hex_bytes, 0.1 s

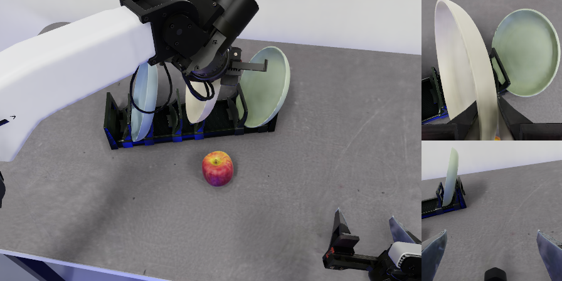R 247 482 227, 1 19 98, 98 19 -5, 88. L 17 379 466, 19 73 65, 98 -6 -21, 10. Camera 615, 0 78 63, 100 0 0

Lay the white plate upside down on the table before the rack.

8008008008008008000007ED7FF7837A17D17BBFFF
